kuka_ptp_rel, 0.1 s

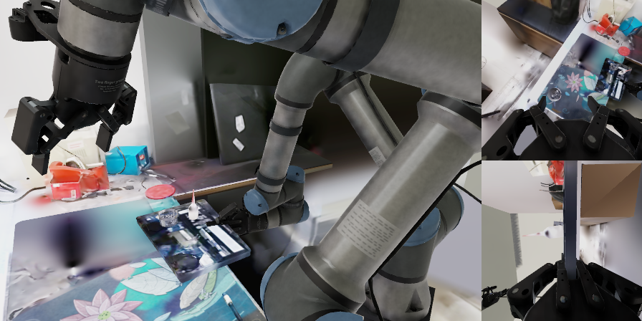R joints -105 -133 -121 -104 -156 -89, 521 -223 7, 62 78 1, 1 0 -100, 17. L joints -44 -54 -111 -84 71 40, 376 265 420, 47 0 -88, 1 -100 0, 88. Camera -49 529 596, 49 -79 -37, -85 -52 0

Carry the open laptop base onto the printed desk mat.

R: PTP_REL {A1 -0.05, A2 0.23, A3 0.37, A4 -1.95, A5 -0.03, A6 -1.30}
R: GRIP(5.8)
